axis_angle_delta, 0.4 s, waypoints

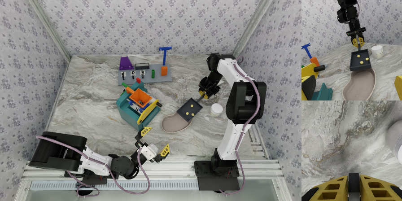R 361 -289 94, -9 9 -99, -75 -67 0, 11. L 99 -29 185, 71 -70 4, -67 -70 -24, 89. Camera -112 -3 855, 50 1 -86, 0 -100 -1

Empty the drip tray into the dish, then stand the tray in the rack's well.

right position: 0.3 0.2 0.1; rotation: 0.08 -0.99 -0.08 0.7; gripper: 0.0
left position: 0.0 0.0 0.0; rotation: 0.03 -0.77 0.64 0.7; gripper: 9.0
